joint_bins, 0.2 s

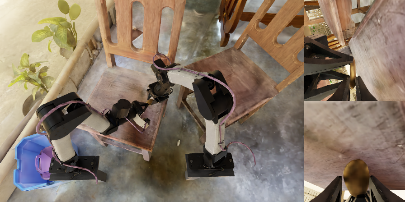R joints 31 114 78 -45 -25 85, 301 -47 563, -11 44 -89, -80 -57 -18, 31. L joints -51 108 30 53 -1 102, 274 -20 564, 59 -69 -43, -11 45 -88, 6. Camera -134 -44 1367, 47 -1 -88, -2 -100 0

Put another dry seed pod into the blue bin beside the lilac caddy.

128 129 130 126 127 128 125 128 128 128 128 128 128 2
